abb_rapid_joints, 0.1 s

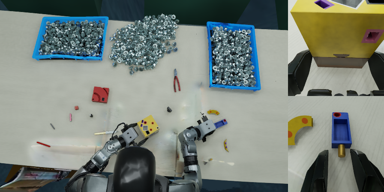R joints -23 -18 6 11 49 5 -67, 287 -320 8, 40 -77 -49, -88 -47 1, 28. L joints -9 36 -30 -24 -19 23 -16, 236 6 35, 53 -74 -41, -81 -58 -1, 72. Camera 42 -8 1158, 31 1 -95, 7 -100 1
T_ROB_R: MoveAbsJ [-22.5,-17.8,6.0,11.0,48.6,5.1,-66.7], vmax, fine, tool0;
T_ROB_R: g_MoveTo 27.5;
T_ROB_L: MoveAbsJ [-8.9,36.0,-29.9,-24.2,-18.5,22.8,-15.8], vmax, fine, tool0;
T_ROB_L: g_MoveTo 72.2;

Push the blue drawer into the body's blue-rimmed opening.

T_ROB_R: MoveAbsJ [-22.5,-18.0,5.6,11.1,49.2,5.3,-66.6], vmax, fine, tool0;
T_ROB_R: g_MoveTo 26.8;
T_ROB_L: g_MoveTo 31.5;
